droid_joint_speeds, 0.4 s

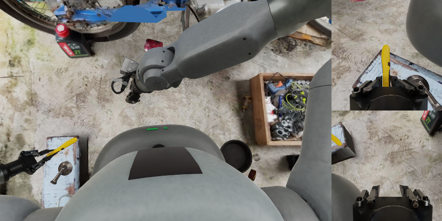R joints 40 79 -100 109 111 -27 17, 319 111 283, 4 38 -93, 96 -28 -7, 44. L joints 83 1 35 -85 -38 -42 5, 114 440 148, 34 -52 -78, -83 -55 1, 17. Camera 120 10 1000, 18 -5 -98, -3 -100 4

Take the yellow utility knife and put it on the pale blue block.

[0.00, 0.00, 0.00, 0.00, 0.00, 0.00, 0.00, 0.53, -0.02, -0.10, -0.02, 0.10, 0.02, 0.01, 0.03, 1.00]
